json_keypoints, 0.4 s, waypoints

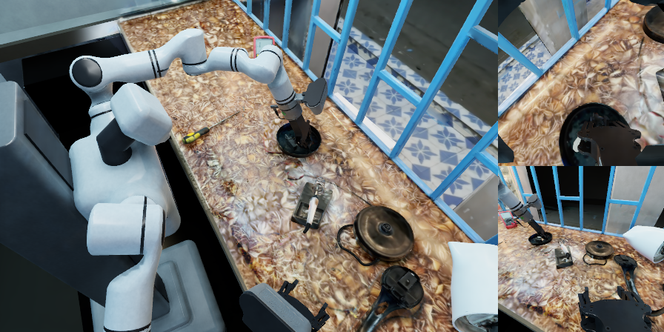R 238 -418 138, 74 30 -60, 39 -92 2, 62. L 526 -2 24, 39 -16 -91, -71 -68 -18, 24. Camera 72 -502 754, 27 54 -80, 90 -44 0
{"right": {"points": [149.1, -454.4, 210.0, 222.1, -380.2, 137.5, 254.4, -455.6, 139.3]}, "left": {"points": [479.4, 17.3, 132.6, 510.8, -17.5, 19.9, 542.1, 12.6, 28.0]}}

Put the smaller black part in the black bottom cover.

{"left": {"points": [478.2, 18.0, 143.7, 502.7, -22.0, 29.3, 545.6, 17.4, 40.1]}}
